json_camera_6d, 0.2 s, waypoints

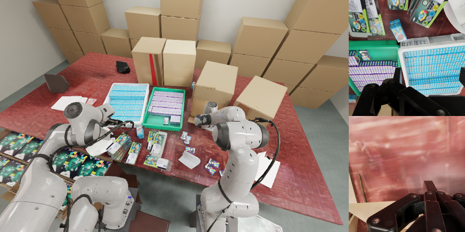R 274 115 1223, 2 58 82, -90 -34 26, 0. L -379 46 838, 0 20 98, -99 -12 3, 88. Camera 1078, 2 -64 -77
{"right": {"position": [0.274, 0.115, 1.223], "rotation": [-0.432, 0.741, -0.513, -0.901, -0.343, 0.265], "gripper": 0.000}, "left": {"position": [-0.379, 0.046, 0.838], "rotation": [-0.119, 0.973, -0.196, -0.993, -0.116, 0.026], "gripper": 0.088}}

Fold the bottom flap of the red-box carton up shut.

{"right": {"position": [0.282, 0.058, 1.208], "rotation": [-0.492, 0.785, -0.376, -0.869, -0.412, 0.275], "gripper": 0.000}, "left": {"position": [-0.379, 0.046, 0.838], "rotation": [-0.119, 0.973, -0.196, -0.993, -0.116, 0.026], "gripper": 0.088}}
